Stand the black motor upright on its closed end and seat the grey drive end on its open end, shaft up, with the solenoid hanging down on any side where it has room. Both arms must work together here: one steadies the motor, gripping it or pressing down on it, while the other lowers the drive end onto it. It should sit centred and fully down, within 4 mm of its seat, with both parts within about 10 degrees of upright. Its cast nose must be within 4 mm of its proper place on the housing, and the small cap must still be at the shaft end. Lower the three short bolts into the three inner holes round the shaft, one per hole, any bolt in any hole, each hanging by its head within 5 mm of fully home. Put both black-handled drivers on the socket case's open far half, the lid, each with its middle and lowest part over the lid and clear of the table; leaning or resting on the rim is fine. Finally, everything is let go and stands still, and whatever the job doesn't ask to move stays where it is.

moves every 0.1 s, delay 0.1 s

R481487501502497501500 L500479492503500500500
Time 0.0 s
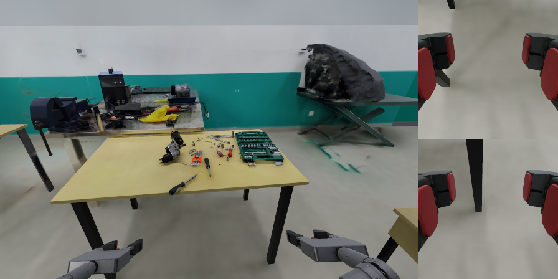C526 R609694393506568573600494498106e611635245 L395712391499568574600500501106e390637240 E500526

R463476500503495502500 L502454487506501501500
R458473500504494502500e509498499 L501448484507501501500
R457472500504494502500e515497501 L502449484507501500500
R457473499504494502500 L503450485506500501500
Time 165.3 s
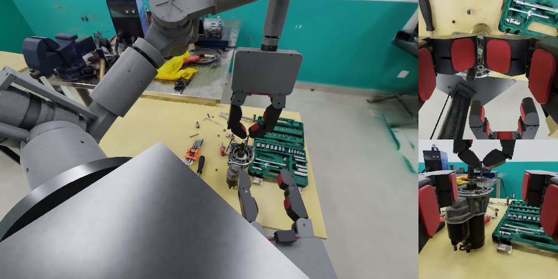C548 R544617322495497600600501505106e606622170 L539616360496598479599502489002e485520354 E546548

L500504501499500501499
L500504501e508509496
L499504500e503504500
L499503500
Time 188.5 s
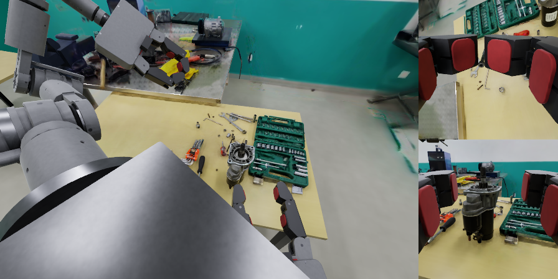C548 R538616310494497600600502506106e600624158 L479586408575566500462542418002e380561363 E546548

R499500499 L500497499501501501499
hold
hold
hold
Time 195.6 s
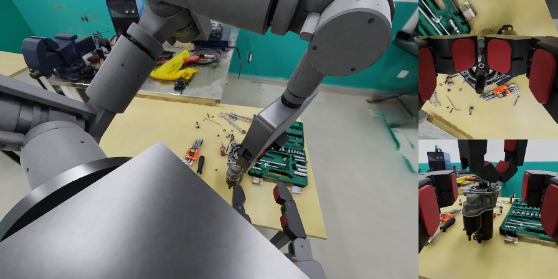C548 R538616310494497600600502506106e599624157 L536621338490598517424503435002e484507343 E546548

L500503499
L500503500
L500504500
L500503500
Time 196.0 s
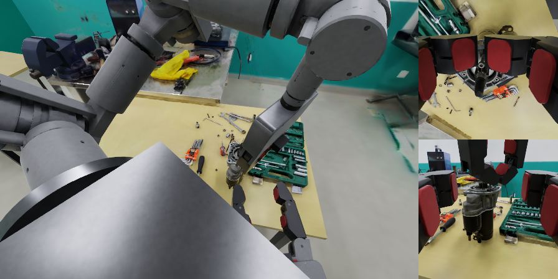C548 R538616310494497600600502506106e599624157 L537622338490598517424503435002e485508343 E546548

L500503500
L500503500
L500503500
Le501505504
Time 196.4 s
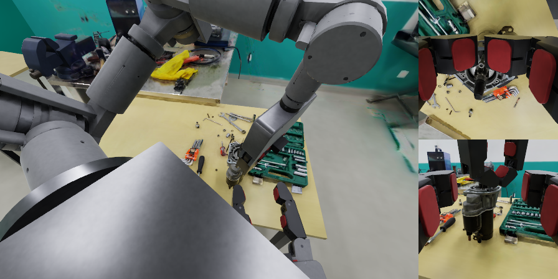C548 R538616310494497600600502506106e599624157 L537623338490598517424503435002e485508344 E546548

hold
hold
hold
hold
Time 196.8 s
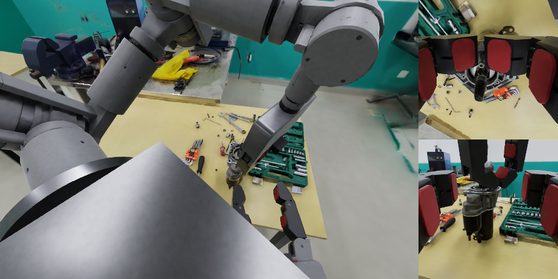C548 R538616310494497600600502506106e599624157 L537624338490598517424504435002e485509345 E546548

L502495502500500500540
L505490505500500500540
L503481503500501500540
L501474501500500500522
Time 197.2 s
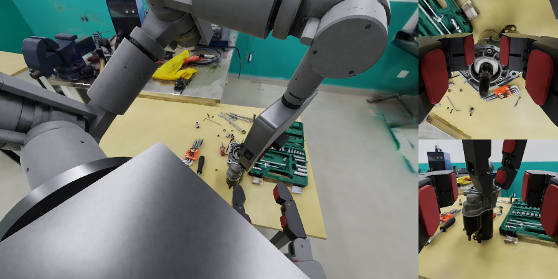C548 R538616310494497600600502506106e599624157 L538621340490598517424504435048e485509344 E546548

L500471500500500500522
L500470500500500500506
L482469506495506499512
L465469512490512498508
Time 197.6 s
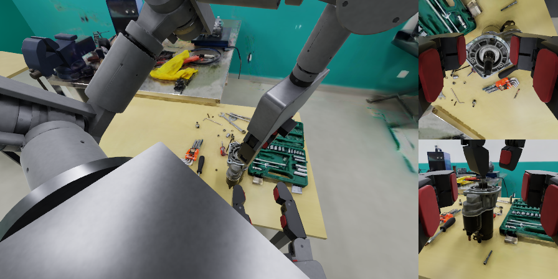C548 R538616310495497600600502506106e599624156 L537609340491598515423503436076e482505343 E546548

L461467515488514496508
L461467515488514496514
L460467515488513496508
L461467514488513496511
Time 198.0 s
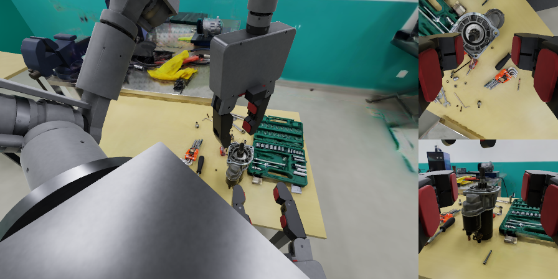C548 R538616310494497600600502506106e599624157 L520595346498600500412498453087e460503360 E546548

L460468515488514497507
L459468515488514497511
L459468514488514496508
L460468514488514496512
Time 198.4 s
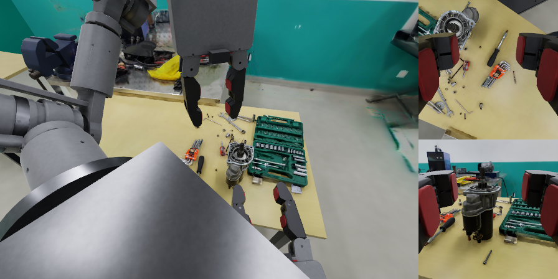C548 R538616310494497600600502506106e599624157 L503581353501598482404496474100e445507368 E546548

L477482508494507498500
L493496502
hold
hold
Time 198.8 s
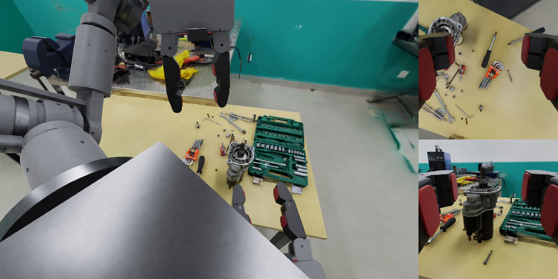C548 R538616310494497600600502506106e599624157 L495574356502597474401497483106e441508370 E546548

hold
L502507502499500500500e499505503
L506527508496498498500e490517512
L508550514492496496500e476533521
L505571516490494496500e466544524
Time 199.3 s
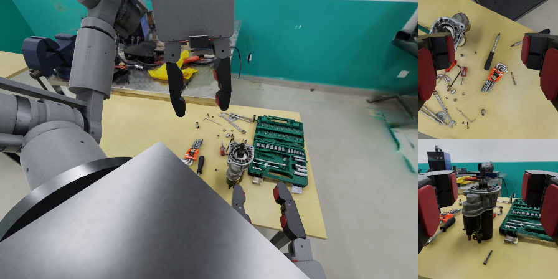C548 R538616310494497600600502506106e599624157 L497581357505595470402499482106e437514373 E546548

L500583510488493495500e458551521
L493586501488493495500e453551514
L488579493489493496500e455545506
L486562488492494497500e463534500
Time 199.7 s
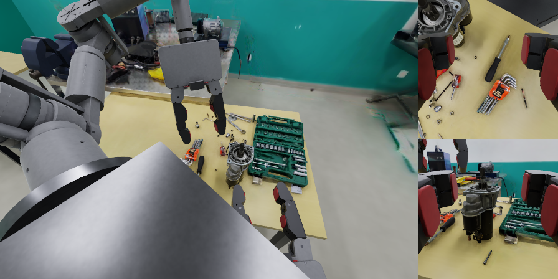C548 R538616310494497600600502506106e599624157 L496616360514589456404502472106e420532381 E546548

L490538491495496499500e477521498
L497514497498498500500e493508499
L500503499
hold
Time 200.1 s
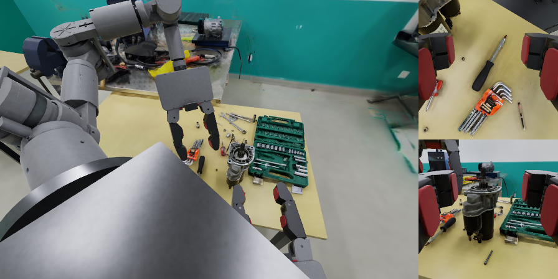C548 R538616310494497600600502506106e599624157 L492630357518585451405501468106e411542381 E546548

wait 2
L501521501498499499500e498508501
L500563502496497499500e495522501
L496573501497496500500e495524501
L495538499e496512500
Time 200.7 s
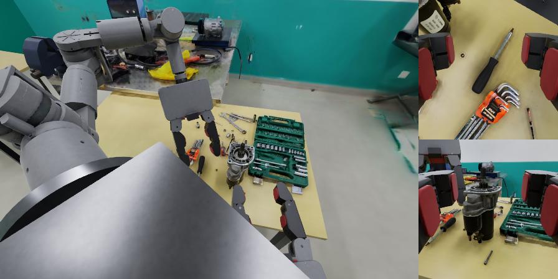C548 R538616310494497600600502506106e599624157 L492645358520584449406501465106e411546381 E546548

L498508499
hold
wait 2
L500501499500502500492
L500503499500504500492
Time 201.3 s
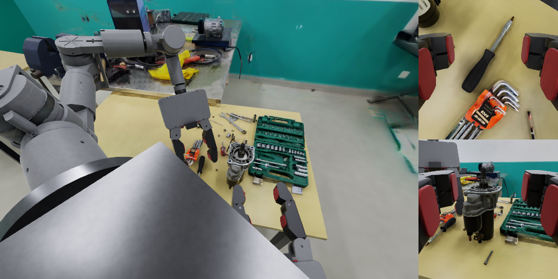C548 R538616310494497600600502506106e599624157 L491652358520584449407501464099e410548381 E546548

L500504499500505500505
L500504499500505500500
L501503499499504500500
L501503499499504500495
